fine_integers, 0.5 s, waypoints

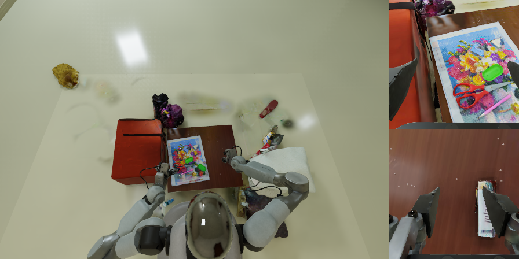R 502 -222 48, 41 11 -91, 25 -97 0, 46. L 413 209 244, 80 -12 -59, -16 -99 0, 92. Camera 67 44 1445, 44 -1 -90, -1 -100 1
50218,-22234,4846,-29893,-3830,-6638,4632,41278,20879,24354,27369,-2160,13837,9220

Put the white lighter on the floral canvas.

48542,-26189,3945,-29845,-3955,-6636,4648,41278,20879,24354,27368,-2160,13838,9220
